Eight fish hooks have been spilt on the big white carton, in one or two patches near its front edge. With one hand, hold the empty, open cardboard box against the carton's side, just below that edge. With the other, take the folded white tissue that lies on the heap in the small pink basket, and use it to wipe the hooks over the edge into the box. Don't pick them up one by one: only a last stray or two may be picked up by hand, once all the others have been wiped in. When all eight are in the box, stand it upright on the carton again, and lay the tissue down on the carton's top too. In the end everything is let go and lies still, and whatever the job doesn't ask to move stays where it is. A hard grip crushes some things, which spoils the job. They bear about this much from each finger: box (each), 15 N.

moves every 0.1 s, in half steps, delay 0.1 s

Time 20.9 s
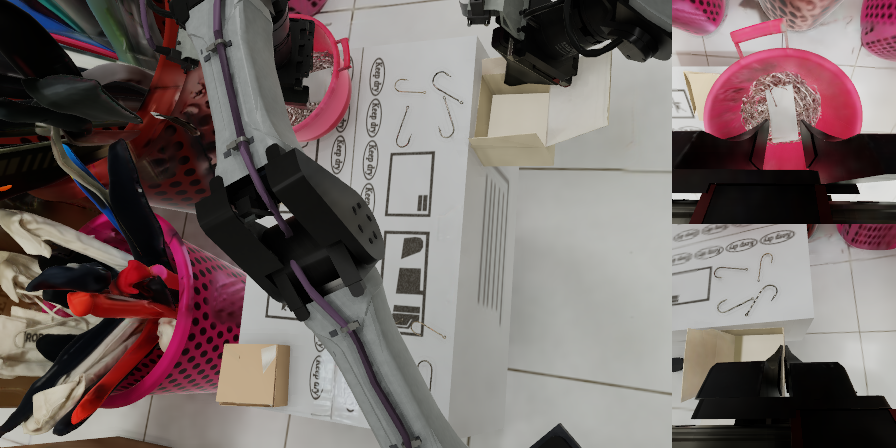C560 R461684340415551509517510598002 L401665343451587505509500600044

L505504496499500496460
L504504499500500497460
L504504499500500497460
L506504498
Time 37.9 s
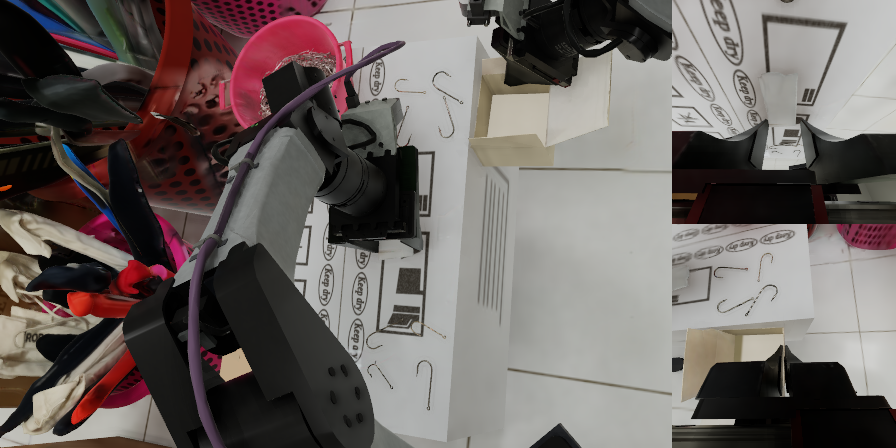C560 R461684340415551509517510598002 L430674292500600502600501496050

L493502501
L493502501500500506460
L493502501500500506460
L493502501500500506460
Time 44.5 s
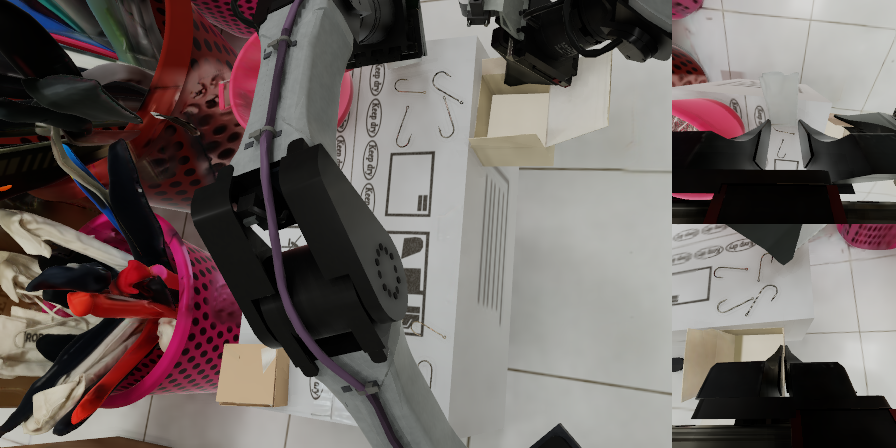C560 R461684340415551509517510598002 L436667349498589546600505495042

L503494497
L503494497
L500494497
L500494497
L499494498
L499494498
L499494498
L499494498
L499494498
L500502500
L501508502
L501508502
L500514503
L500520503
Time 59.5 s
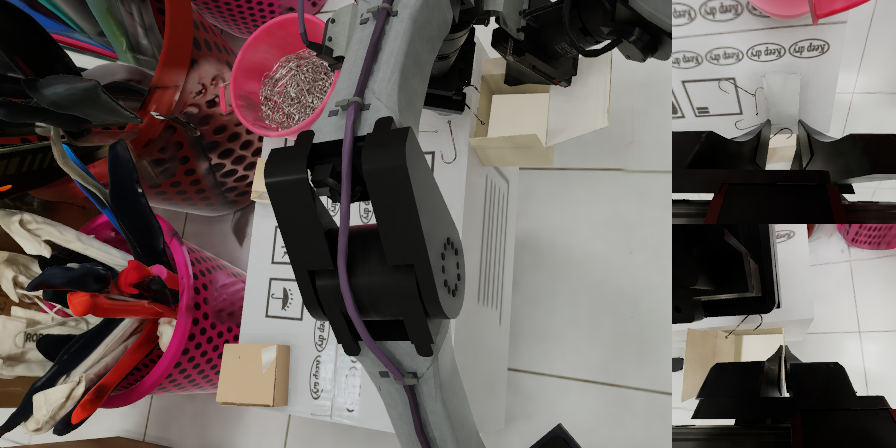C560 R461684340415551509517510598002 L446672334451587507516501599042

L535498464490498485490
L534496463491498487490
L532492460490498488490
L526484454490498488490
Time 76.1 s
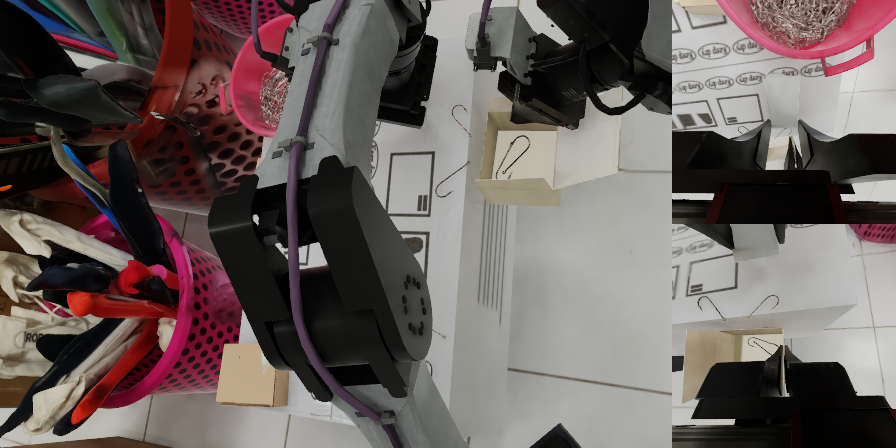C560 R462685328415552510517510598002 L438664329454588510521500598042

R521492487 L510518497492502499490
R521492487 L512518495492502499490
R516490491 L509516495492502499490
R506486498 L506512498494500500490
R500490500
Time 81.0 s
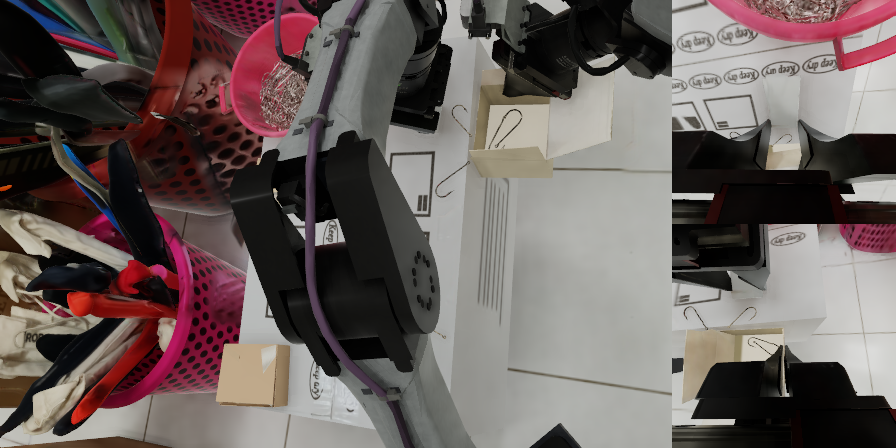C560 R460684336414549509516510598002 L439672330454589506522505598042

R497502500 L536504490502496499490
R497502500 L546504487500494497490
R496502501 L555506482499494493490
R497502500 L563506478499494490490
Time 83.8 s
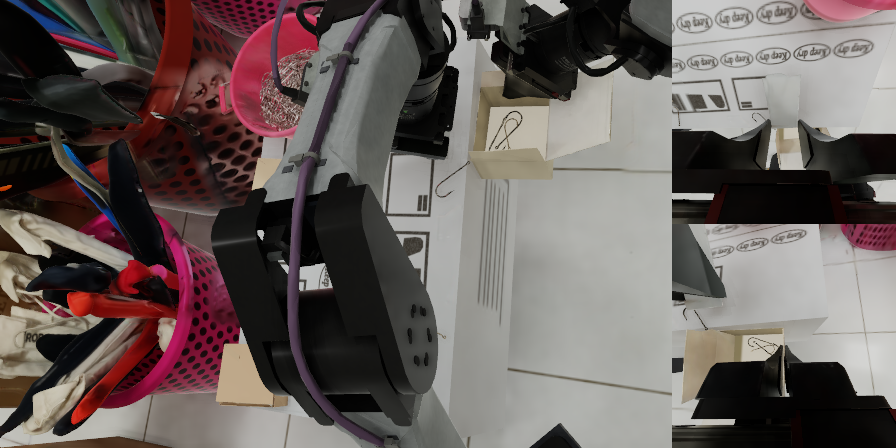C560 R460684336414550509516511598002 L443666320456590503516504599042

L490492495
L494502492
L498504494
L499506496
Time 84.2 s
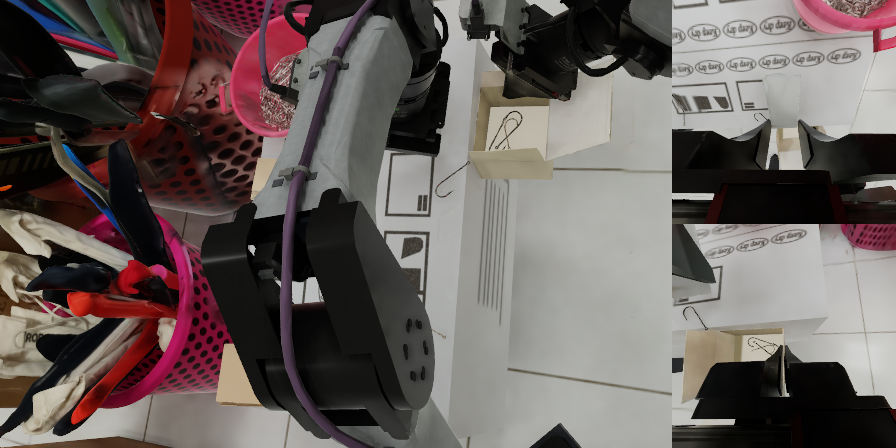C560 R460684336414550509516511598002 L442663320454589505515503599042

L500506497
L502506499
L502506499
L502504499
L502504499
L502504499
L500504500
L500504500
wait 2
R504500502 L496506493
R511500501 L490506485498496501490
R517500501 L479508476500494500490
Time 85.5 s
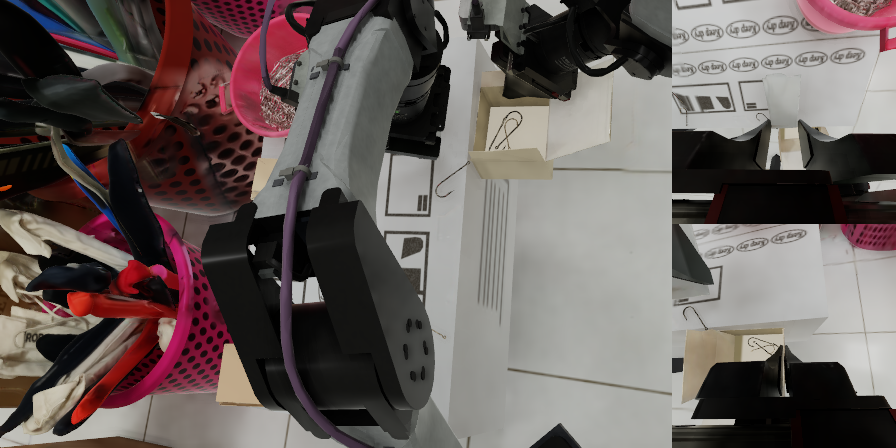C560 R460684336414550509516511598002 L441664318454589503515505599042

R523500499 L472500474504492502490
R530500498 L467494473508490501490
R536500496 L467482483514492501490
R536500493 L473476499518494503490
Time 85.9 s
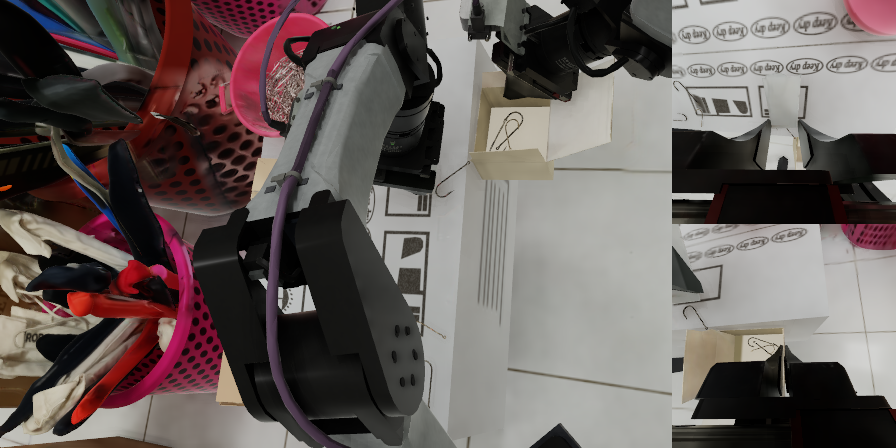C560 R461685335414551509516511598002 L437668309454589494511512599042

R534494497 L480478507518496503490
R526490499 L490480516517498501490
R520486499504496505500 L494482521514500501490
R516484500504496505500 L495480525514500501490
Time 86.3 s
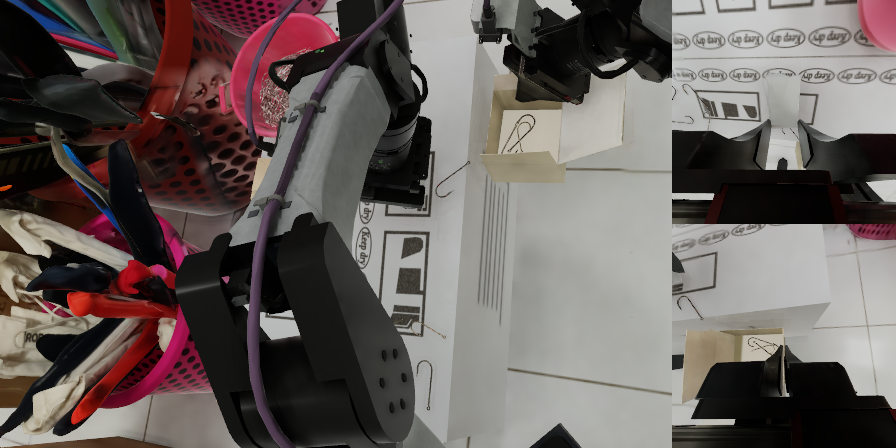C560 R464686335415552509517511598002 L435668306454589494508511599042

R514484498504496505500 L497480524514500501490
R516484497502496506500 L497480524514500501490
R516484497 L497480524514500501490
R512484498 L497480521513500502490
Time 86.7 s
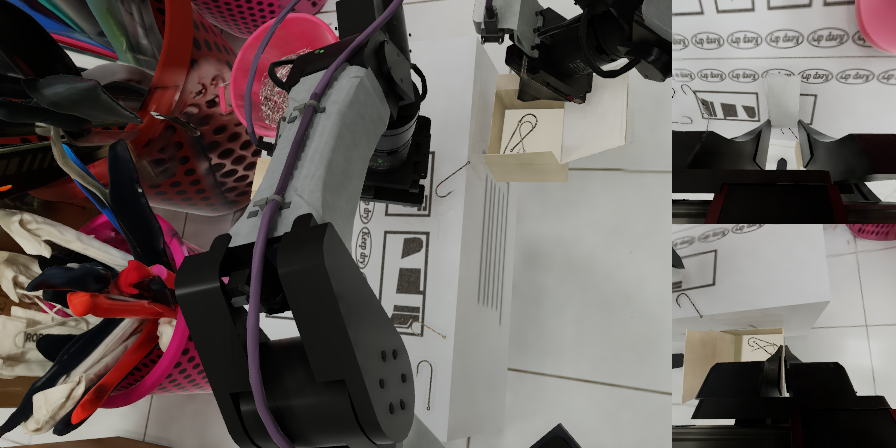C560 R465686335415552509517511598002 L435668307454589495508510599042

R502484499502498506500 L497484515511500501490
R499490498 L498490510506500500490
L500496506
hold
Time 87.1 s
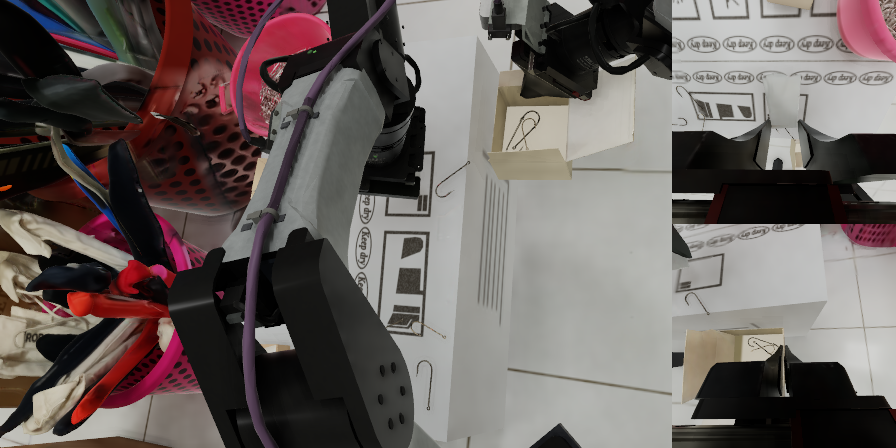C560 R465684335414550509516510598002 L434665309454589500508504600042

hold
R498504486499500498500 L500504500
R495508470499500496500 L499508498
R491514447496500493500 L499510498
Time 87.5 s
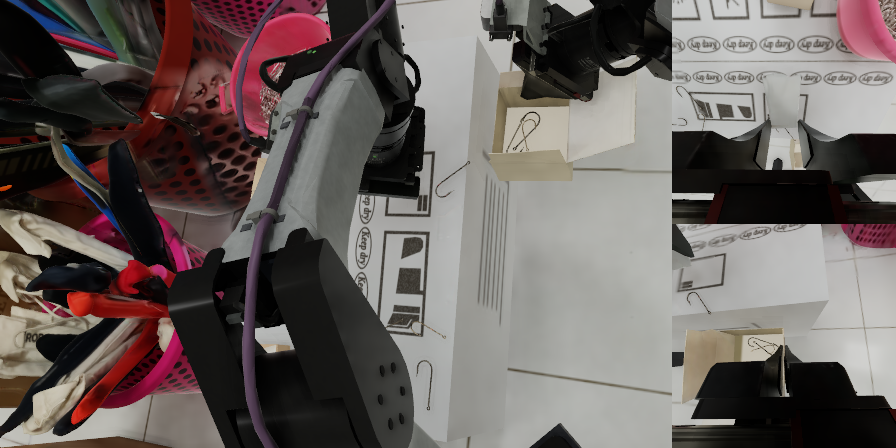C560 R466684334414550508515510598002 L434665309454589500508504600042

R488516437496502493500 L497512497
R489514435496506493500 L496516495
R494514444498510494500 L496520493497498500490
R497506471500514494500 L498520491
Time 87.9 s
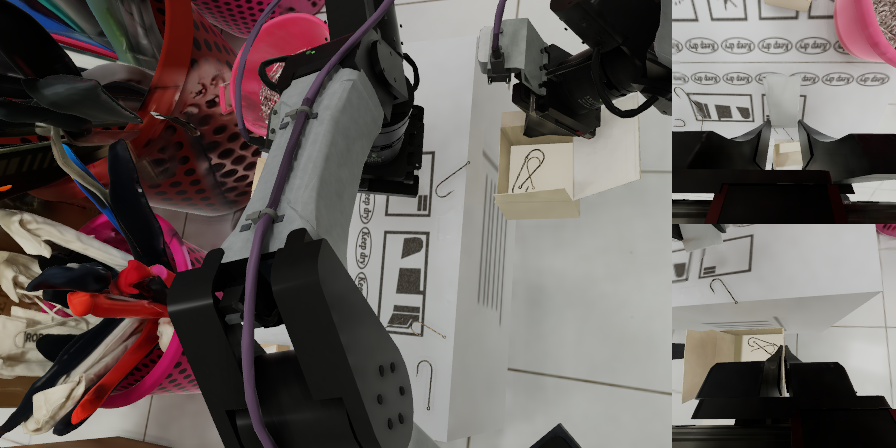C560 R465687322415553502511513599002 L434665310453589501508503600042

R496502480502514496500 L500524487
R497502484502514496500 L500528484
R498502488500512497500 L500528484
R491500502502512499500 L500526487
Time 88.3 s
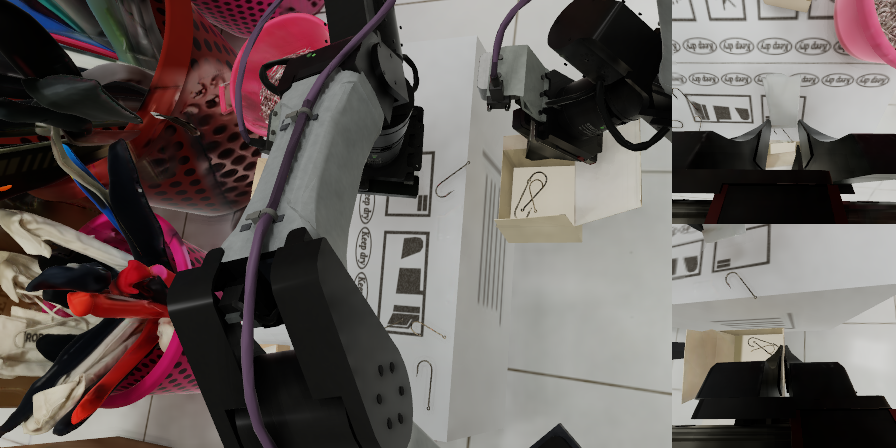C560 R465687315416554503512513598002 L434666310453588501508503600042

R483494517504512502500 L499524490
R478490521505510503500 L498526488
R476488521507508505500 L498526486
R473488523507508505500 L498526486494498500490
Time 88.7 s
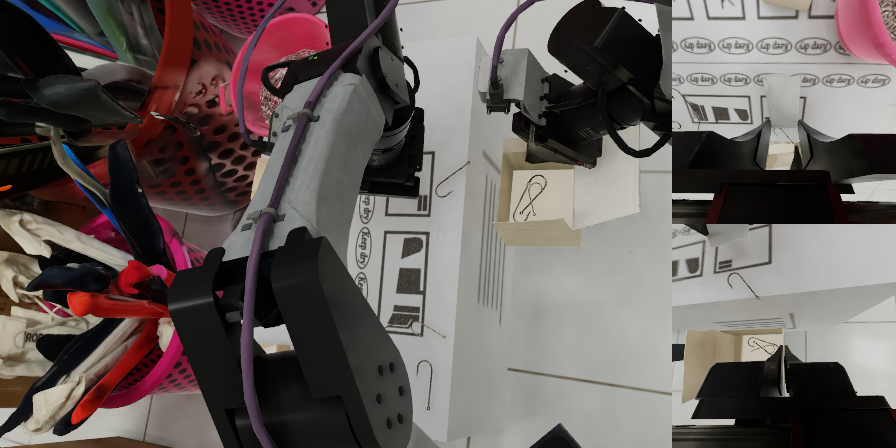C560 R465687315416554504513513598002 L434667310453588502508502600042

R468484524507508505500 L500526487494498500490
R467484526507508505500 L500528487
R473488521505508503500 L500526487494498500490
R477490519505508503500 L501528486494498500490
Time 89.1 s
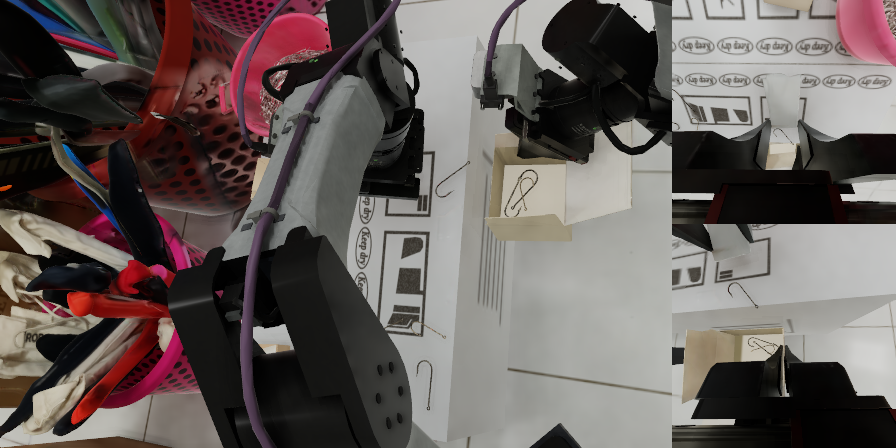C560 R463686317415552505513512598002 L433667310453588502508502600042

R479490518504508502500 L501528486494498500490
R479490518504508502500 L500526487494498500490
R479492518504508502500 L500524487494498500490
R482494516504508502500 L500524487494498500490
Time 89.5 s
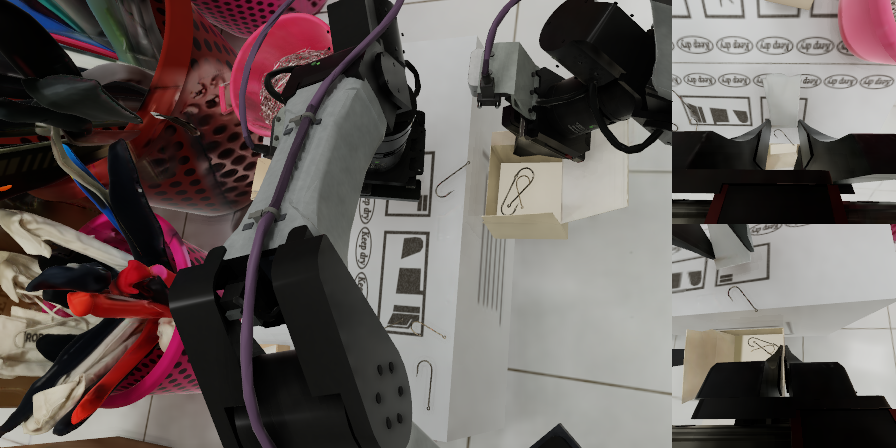C560 R462685317414551505513511598002 L433668310453588502508502600042

R483494514504508502500 L500524487493498498490
R483494514504508502500 L501524486493498498490
R483494514504508502500 L500520487494498500490
R485496513503506500500 L502520490494498500490
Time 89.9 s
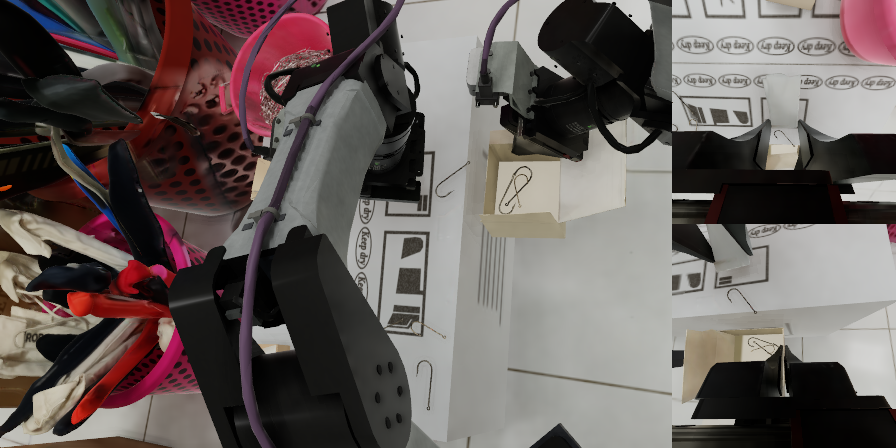C560 R461685318414551507514511598002 L433669309453588502507502600042

R491498511 L502514496
R497500505 L502510499
R502504499
R503506497
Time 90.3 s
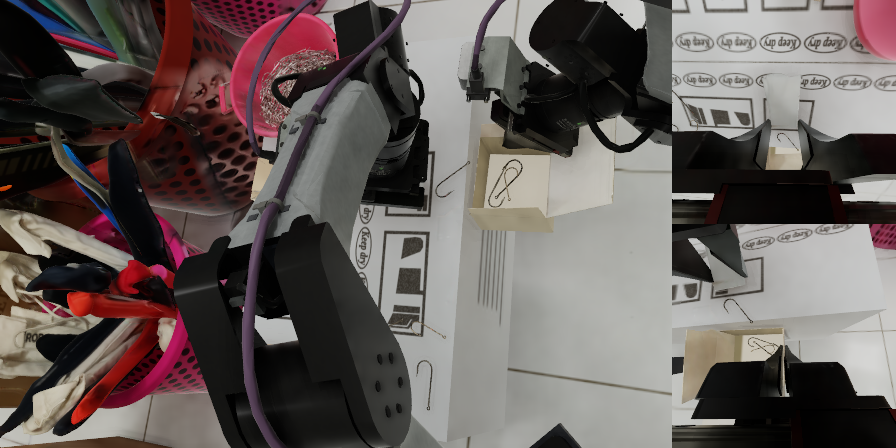C560 R459684320414550510516509598002 L433671308454589499507505600042

R503504497
R503504497
R503504497
R503504497
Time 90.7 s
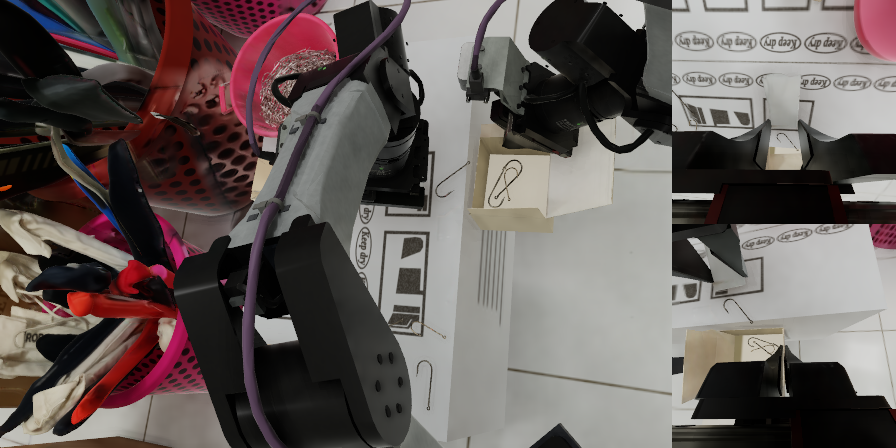C560 R459684320414550510517509598002 L433671308454589499506504600042

R503504497
R503504497
R502504499
hold
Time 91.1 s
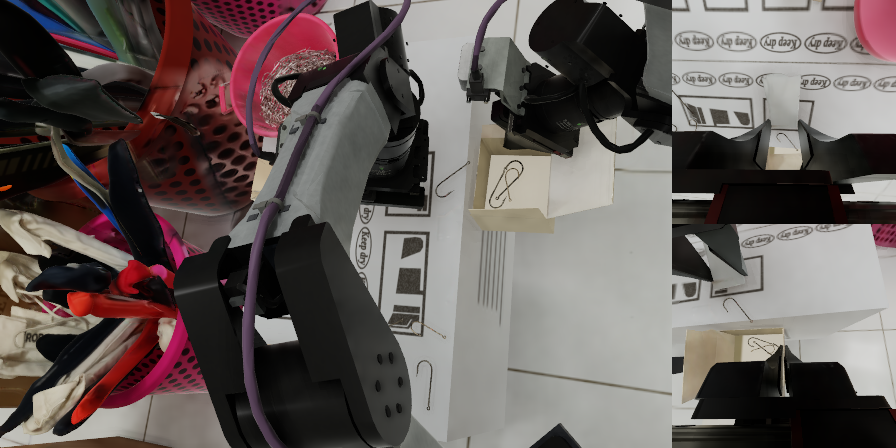C560 R460684320414551510517509598002 L433671308454589499506504600042

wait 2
R494500500 L501504502
R490500501 L504512502
R489500499 L513512502
R490502498 L518512500
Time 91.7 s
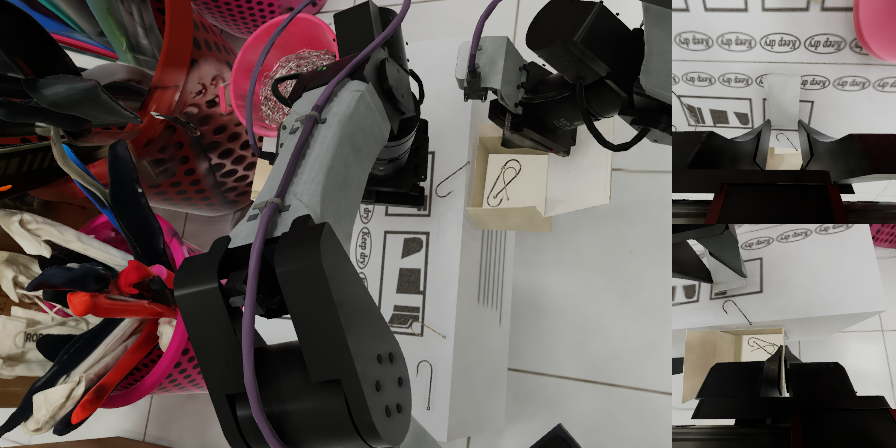C560 R459684320414550510516509598002 L433671308453589499506504600042

R495504497 L530510498499502498490
R495504497 L540508497
R495502497 L544508496497504497490
R495502497 L547510494495504497490
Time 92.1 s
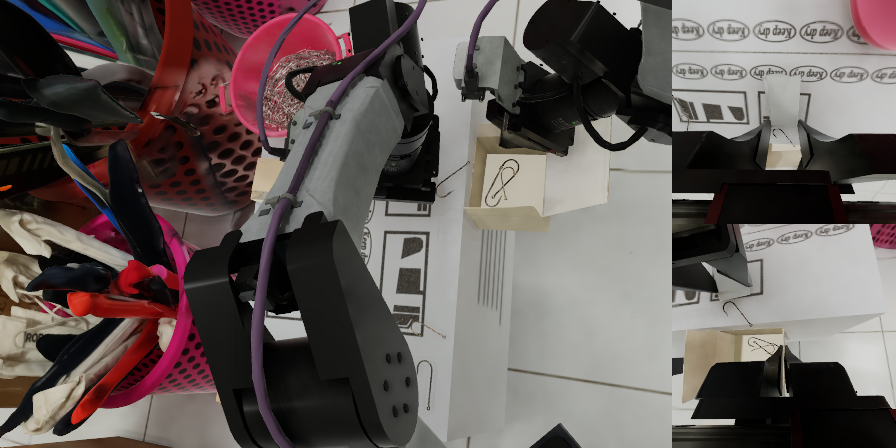C560 R458684320414550509516509598002 L437672310453588501507502600042

R495502497 L548510491495504497490
R496502498 L548510488493504495490
R494500500 L552508487494504492490
R494500500 L554510486492506491490
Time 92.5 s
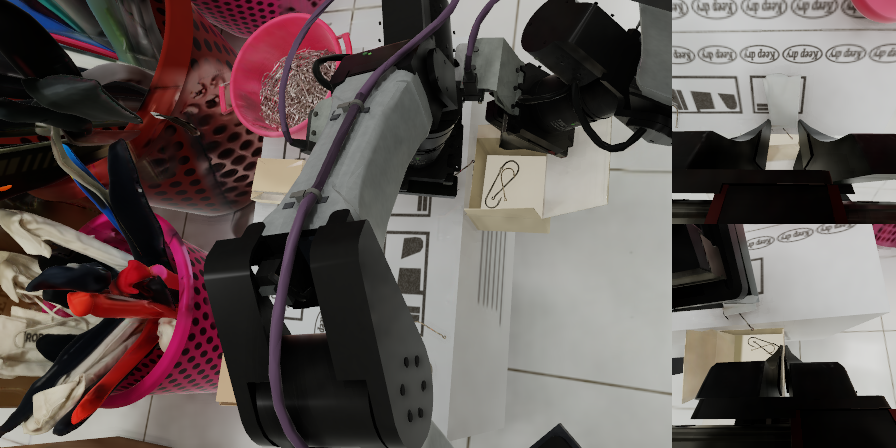C560 R458684320415551509516510598002 L443672311453588504509501600042

R494500500 L544508486491504489490
R496500501 L532506486491502489490
R496500501 L523504483491500489490
R496500501 L521502482491500489490
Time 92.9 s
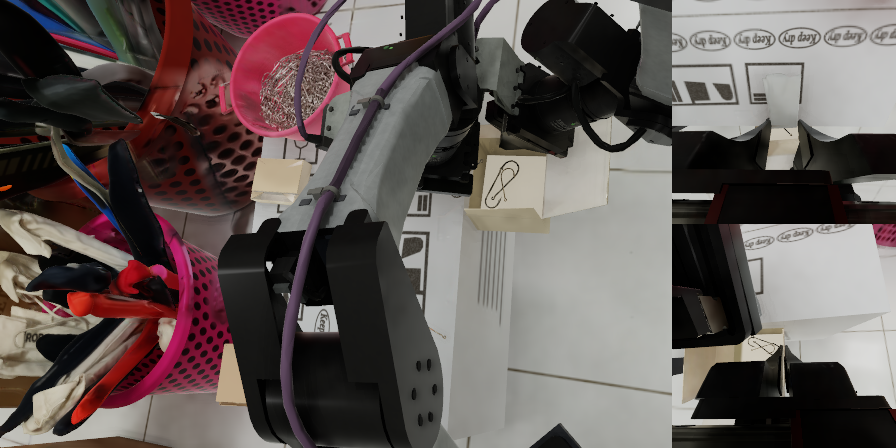C560 R458684320415551509517510598002 L446672311453588505511501599042

R494500500 L521500482491502489490
R494500500 L522496479491502489490
R496500501 L515488474491504489490
R496500501 L509478471491506489490
R494500500 L498468467489506491490
R496500501 L490456467491506492490
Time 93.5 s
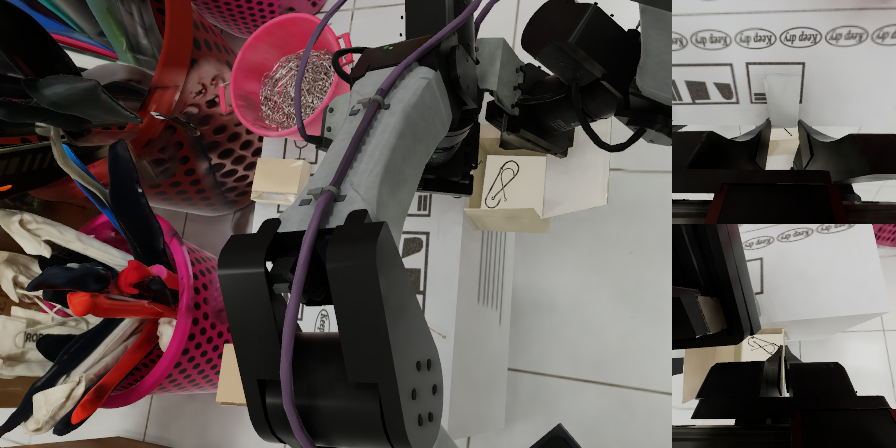C560 R458684320415551509517510598002 L446672310453588504511501599042

R496500501 L474450467493506495490
R494500500 L461446470497504497490
R494500500 L464452473499506498490
R494500500 L471460472496506498490
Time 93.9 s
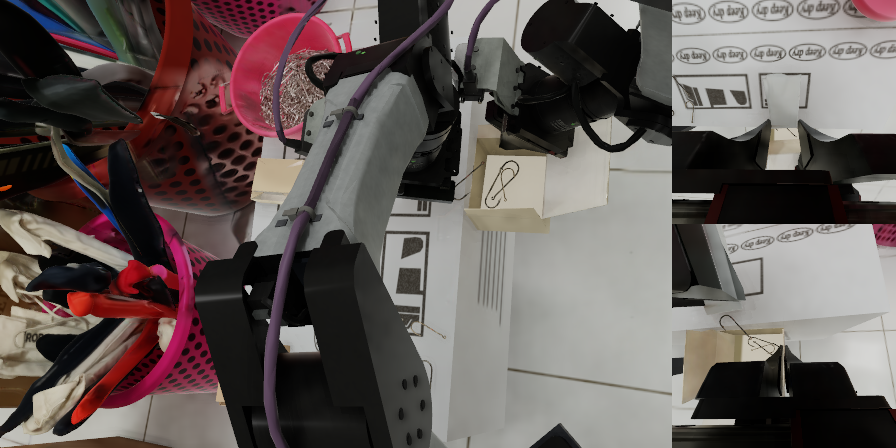C560 R458684320415551509517510598002 L442667308453588503511503599042

R496500501 L487474472494508500490
R496500501 L495480475494506500490
R494500500 L499482477496506498490
R496500501 L499480480496504498490
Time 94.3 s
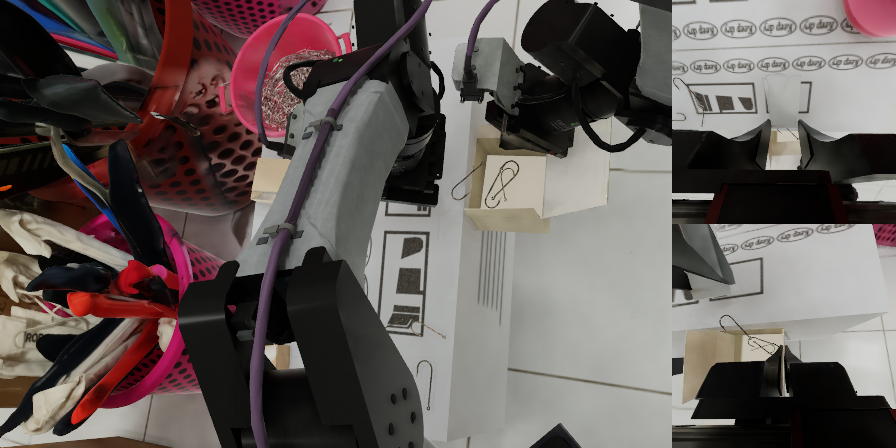C560 R458684320415551509517510598002 L439666307453588503511503599042

R496500501 L500480482496504498490
R494500500 L500480482
R494500500 L500482484
R496500501 L500490487
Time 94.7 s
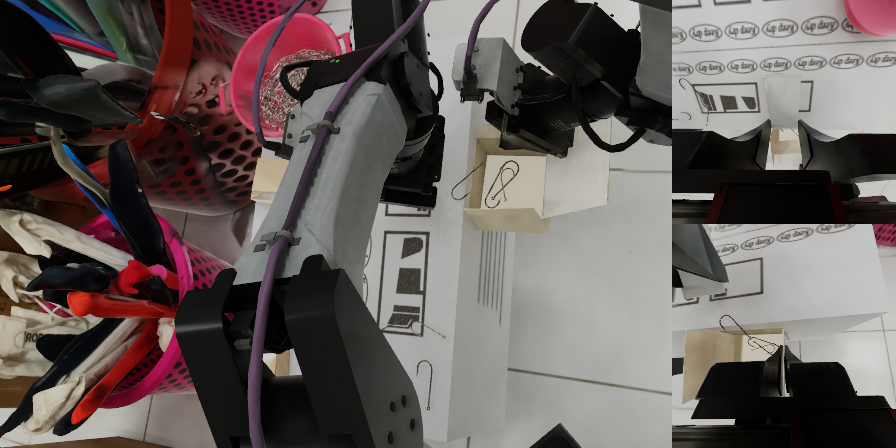C560 R458684320415551509517510598002 L439664306453588503513504599042

R496500501 L501498492
R496500501 L502504496
R494500500 L503504500
R494500500 L503504500
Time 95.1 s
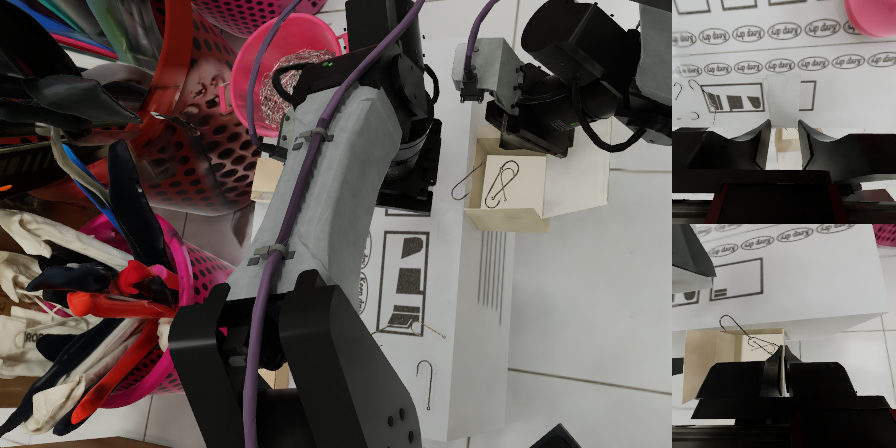C560 R458684320415551509517510598002 L439663305453588502513505599042

R496500501 L503504503
R496500501 L501504502
R496500501 L503504503
R494500500 L503504503
R494500500 L503504503
R496500501 L501502502
R496500501
R496500501
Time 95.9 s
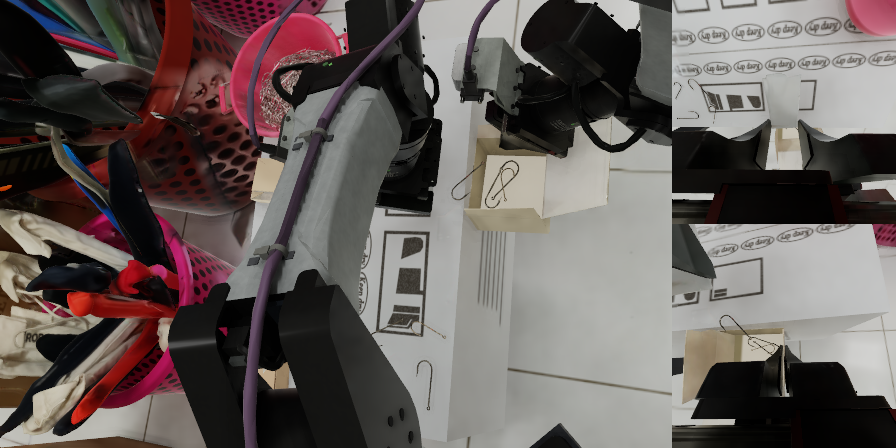C560 R458684320415551509517510598002 L439663304454589502513505599042

R494500500
R494500500 L495510507
R496500501 L489518509
R496500501 L484530519
R496500501 L484542527501500502490
R496500501 L488548532
R494500500 L490544535503500503490
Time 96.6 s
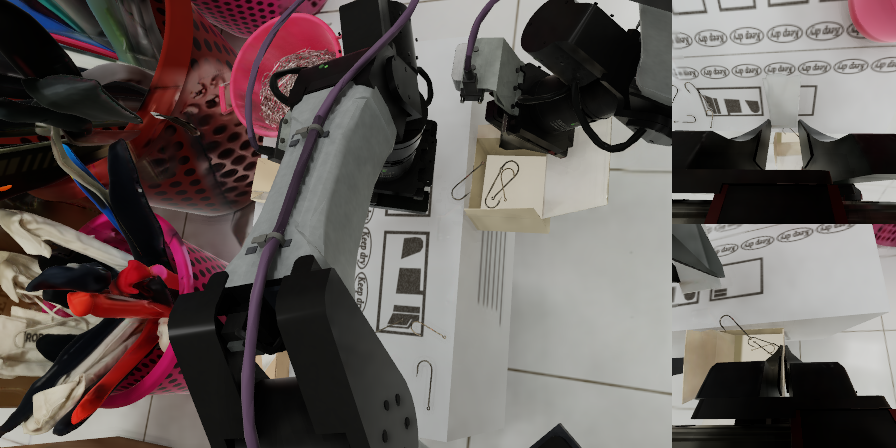C560 R458684320415551509517510598002 L437666305454589500512506599042

R496500501 L493534532
R496500501 L495528531505500503490
R496500501 L498520528507500502490
R494500500 L501518526505500503490
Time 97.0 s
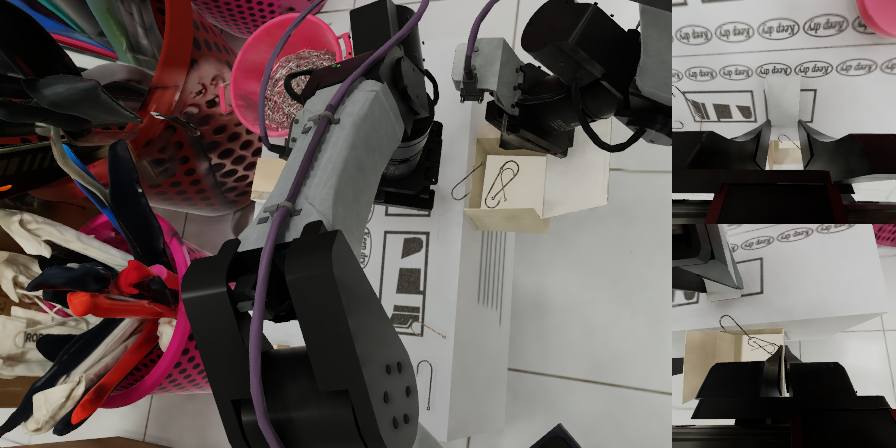C560 R458684320415551509517510598002 L437671307454589500512507599042

R494500500 L507514520
R496500501 L513514518
R496500501 L519512516504498502490
R494500500 L524512513
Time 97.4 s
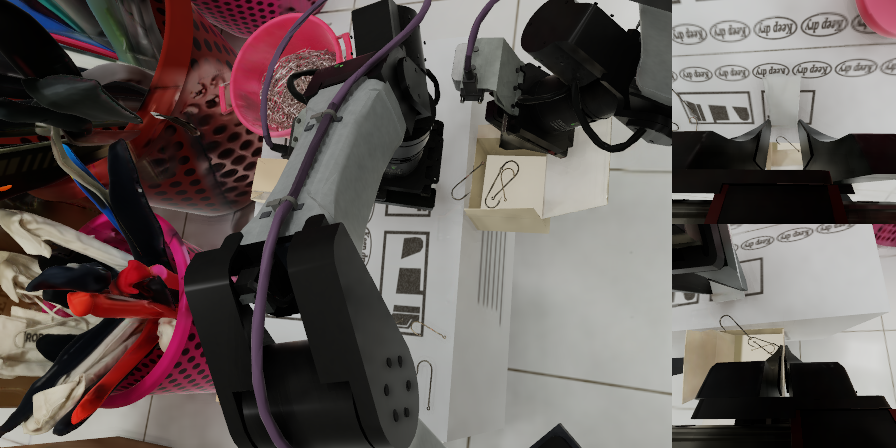C560 R458684320415551509517510598002 L437672308454589500512506599042

R494500500 L533512511504498499490
R496500501 L539512509
R496500501 L541512505502498496490
R494500500 L543512501
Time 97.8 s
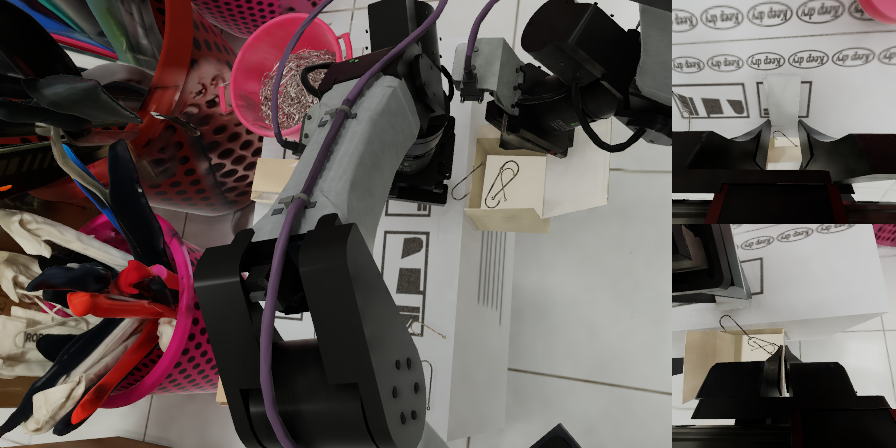C560 R458684320415551509517510598002 L441672309454589502512504599042

R494500500 L543512498
R496500501 L543512495498498494490
R496500501 L533510493496498495490
R494500500 L522508492495498497490
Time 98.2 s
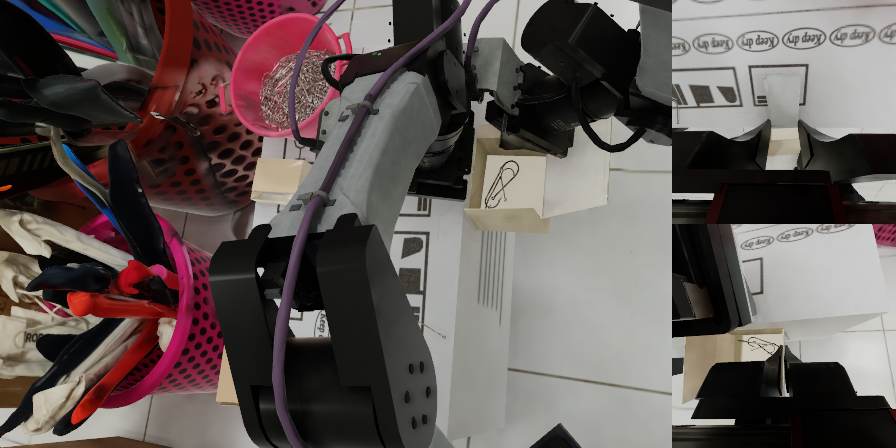C560 R458684320415551509517510598002 L446672309456590503513502599042

R494500500 L515504493
R496500501 L512502495
R496500501 L512500498
R494500500 L513500500
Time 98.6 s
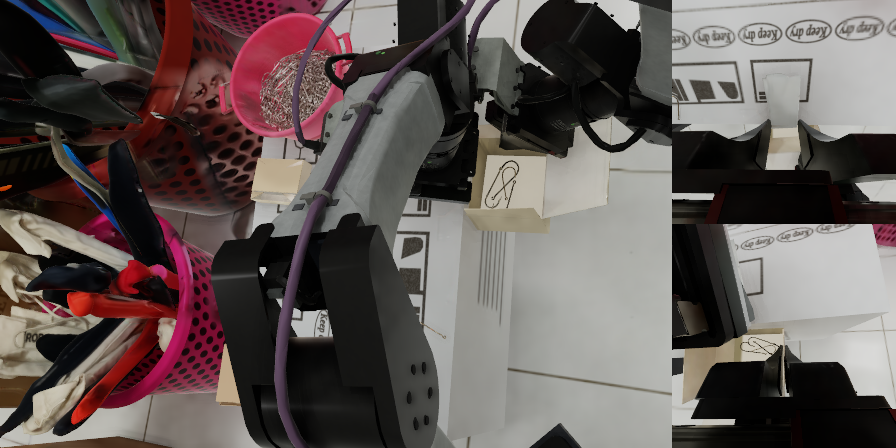C560 R458684320415551509517510598002 L447672308457590502512504599042

R494500500 L511496501
R496500501 L511494504
R496500501 L504486502
R494500500 L497476503501502502490
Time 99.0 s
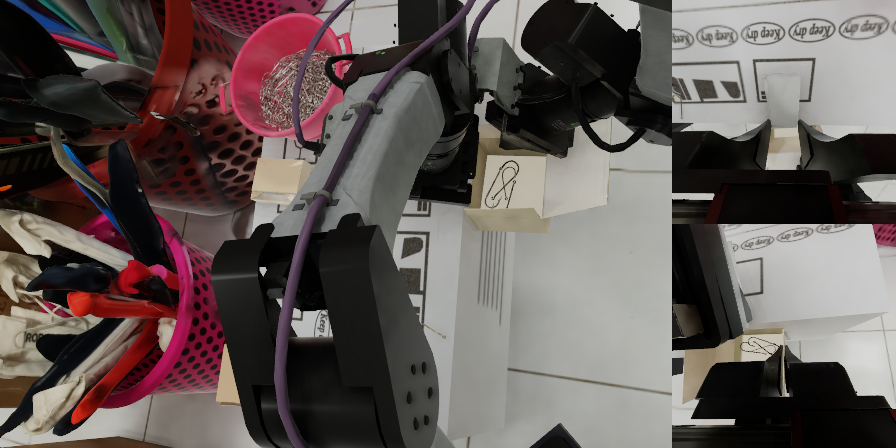C560 R458684320415551509517510598002 L447672308457590501512505599042

R494500500 L486466502
R496500501 L477456501504504505490
R496500501 L463446497504504505490
R494500500 L451442492505502506490
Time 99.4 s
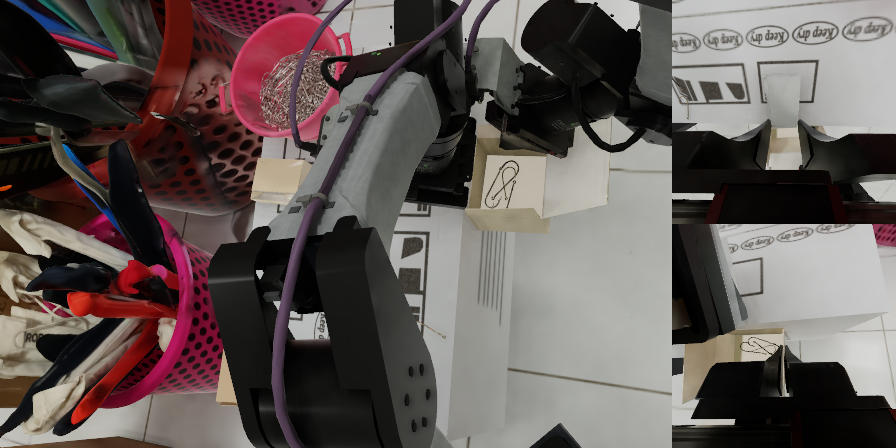C560 R458684320415551509517510598002 L445671307457590500513506599042

R494500500 L454450489504502507490
R496500501 L464460489502504509490
R496500501 L478472490501504507490
R496500501 L487480490498504507490
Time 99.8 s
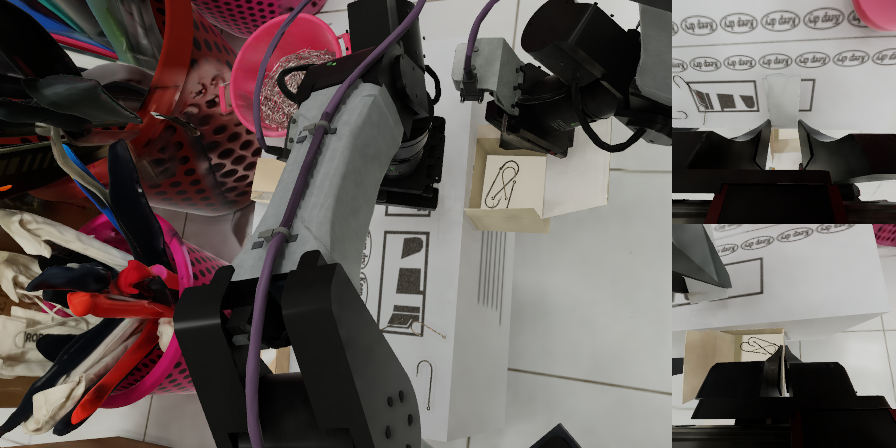C560 R458684320415551509517510598002 L440666306456590502512504599042

R494500500 L488484492498502507490
R494500500 L489484493500502506490
R494500500 L489484493501502507490
R496500501 L490484495501502507490
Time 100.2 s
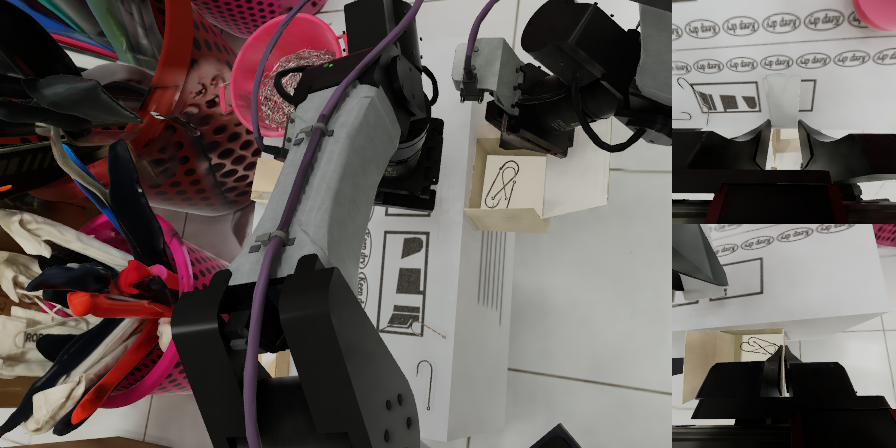C560 R458684320415551509517510598002 L439665305456590502513504599042

R496500501 L490486495501502507490
R494500500 L493490498
R496500501 L496496498
R496500501
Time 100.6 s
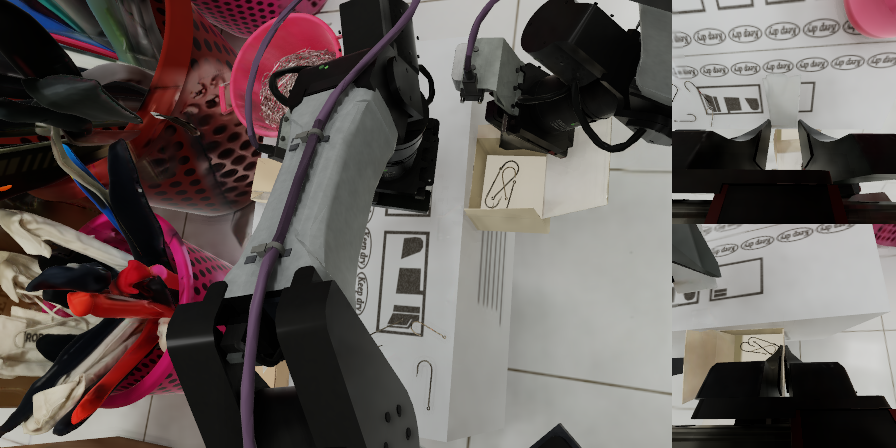C560 R458684320415551509517510598002 L438663305454589503514504599042

R496500501
R494500500
R494500500
R496500501
R504500499 L499498496
R512500498 L495494491500498500490
R521500497 L484486482
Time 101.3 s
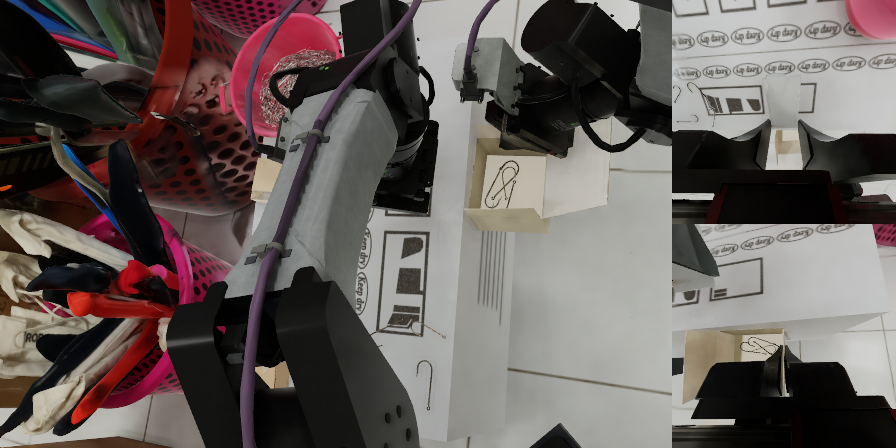C560 R458684320415551509517510598002 L438663304454589502514505599042

R530500495 L475478474502494499490
R536500496 L463472460500494500490
R538500492 L460468453500494500490
R530494495 L460472444499494498490
